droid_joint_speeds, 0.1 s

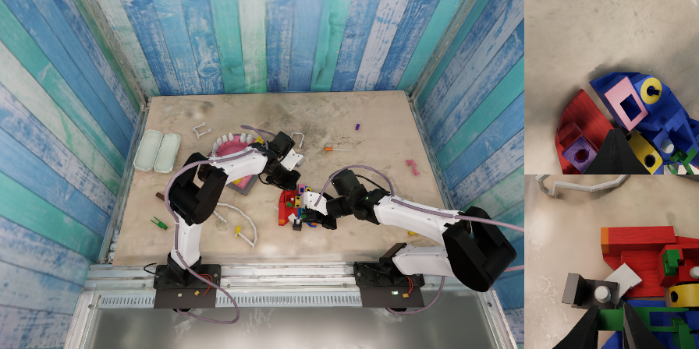R joints 37 71 28 -12 -33 -39, 166 -63 63, 5 72 -70, 100 -7 0, 17. L joints -42 113 76 -33 24 -11, 283 -33 45, -2 -51 -86, -56 -71 43, 0. Camera -176 59 924, 50 1 -86, -1 -100 -2

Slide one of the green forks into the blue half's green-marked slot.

[-0.05, 0.10, 0.06, 0.00, -0.03, -0.05, 0.97, 0.00, 0.00, 0.00, 0.00, 0.00, 0.00, 0.99]
